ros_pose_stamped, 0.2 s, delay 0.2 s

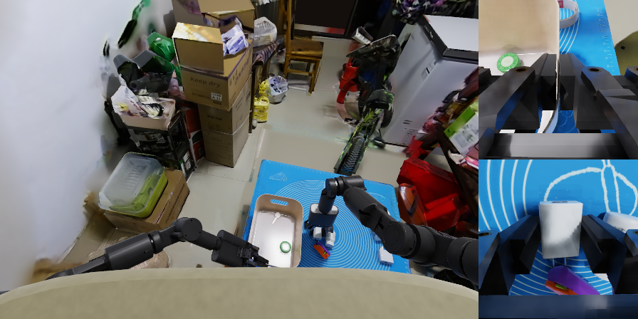R 506 -332 19, -3 -12 -99, -17 -98 12, 36. L 355 -84 113, -11 -76 -64, -97 22 -11, 3. Base. Camera 121 0 969, 64 0 -77, 0 -100 0
right_pose: {position: {x: 0.5056, y: -0.3319, z: 0.0193}, orientation: {x: 0.994, y: -0.087, z: -0.011, w: 0.061}}
right_gripper: {position: 0.0358}
left_pose: {position: {x: 0.3554, y: -0.0838, z: 0.1130}, orientation: {x: 0.546, y: -0.721, z: 0.302, w: 0.302}}
left_gripper: {position: 0.0025}
base: {forward: 0.0000, left: 0.0000, turn_left: 0.000}

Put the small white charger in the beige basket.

right_pose: {position: {x: 0.5101, y: -0.3345, z: 0.0262}, orientation: {x: 0.994, y: -0.092, z: -0.007, w: 0.063}}
right_gripper: {position: 0.0281}
left_pose: {position: {x: 0.3556, y: -0.0836, z: 0.1130}, orientation: {x: 0.546, y: -0.721, z: 0.302, w: 0.302}}
left_gripper: {position: 0.0000}
base: {forward: -0.0001, left: 0.0000, turn_left: 0.000}
